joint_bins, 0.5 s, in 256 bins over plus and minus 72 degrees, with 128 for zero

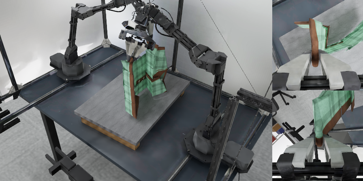R joints -1 5 -31 37 110 44, -118 -112 412, -57 -2 -82, 73 -47 -49, 12. L joints 19 14 -39 -13 86 39, 116 -27 384, -10 -52 -85, -92 37 -12, 12. Camera -827 -729 989, 60 50 -62, 64 -77 0

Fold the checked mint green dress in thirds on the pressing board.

131 127 126 128 107 162 0 127 125 128 136 133 95 0
